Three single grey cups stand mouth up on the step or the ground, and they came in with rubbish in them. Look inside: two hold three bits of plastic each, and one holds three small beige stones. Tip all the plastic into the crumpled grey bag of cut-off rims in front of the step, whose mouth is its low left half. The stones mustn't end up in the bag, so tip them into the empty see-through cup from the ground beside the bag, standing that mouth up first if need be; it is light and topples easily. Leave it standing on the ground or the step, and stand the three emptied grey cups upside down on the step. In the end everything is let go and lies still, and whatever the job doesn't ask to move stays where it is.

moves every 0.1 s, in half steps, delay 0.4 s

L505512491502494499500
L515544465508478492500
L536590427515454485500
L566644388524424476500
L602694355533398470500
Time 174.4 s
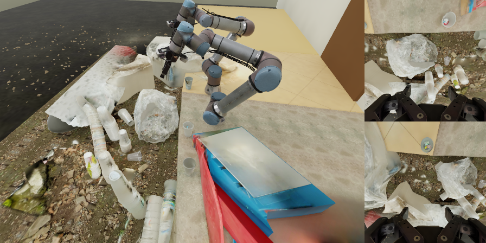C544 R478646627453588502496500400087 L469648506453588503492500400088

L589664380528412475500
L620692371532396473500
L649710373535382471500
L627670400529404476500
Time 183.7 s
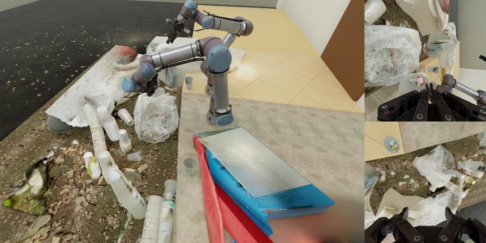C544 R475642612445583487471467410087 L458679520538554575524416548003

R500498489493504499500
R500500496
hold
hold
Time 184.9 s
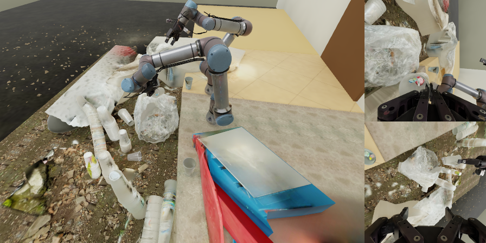C544 R474640604443579478460450423087 L458679520538554575524416548003

R429542404451528493500
R426550393445532489500
R427556384440534487500
R431562378435534483500
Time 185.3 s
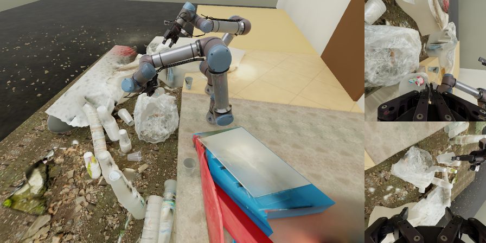C544 R469642598442577474455443431087 L458679520538554575524416548003

R435566373430534480500
R443572370427534478500
R453574368425534474500
R464578369423532468500
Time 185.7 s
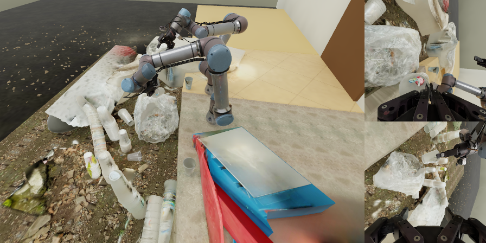C544 R460648586441573465445432451087 L458679520538554575524416548003

R476580371423530464500
R489580376422528462500
R502578381423526460500
R514576389424524457500
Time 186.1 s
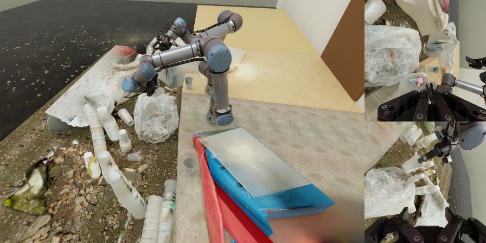C544 R452656571441565453434427481087 L458679520538554575524416548003

R526574399428520455500
R536570408432516454500
R544564417436514454500
R550560425440512454500
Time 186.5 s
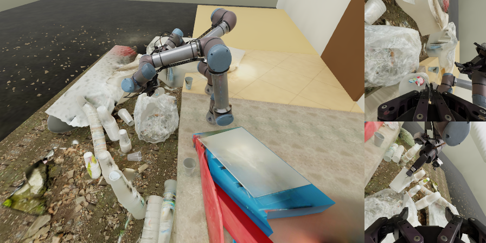C544 R450665556444556440423437512087 L458679520538554575524416548003

R552554435446508456500
R555548445451506458500
R554540454454504461500
R551534462461504465500
